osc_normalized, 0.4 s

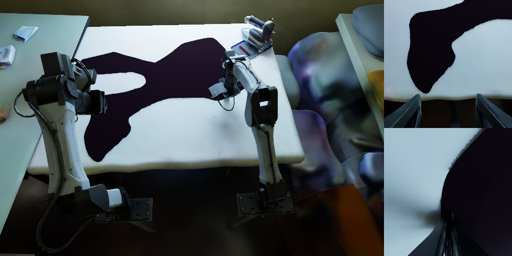R 515 -182 14, 10 3 -99, 92 39 10, 8. L 270 311 314, 46 -1 -89, 0 -100 2, 59. Camera -148 29 908, 48 -3 -88, -5 -100 1

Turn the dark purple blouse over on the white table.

[-0.401, 0.027, 0.041, -0.028, 0.074, -0.151, 1.00, -0.002, 0.032, -0.363, -0.158, 0.106, 0.574, 0.07]
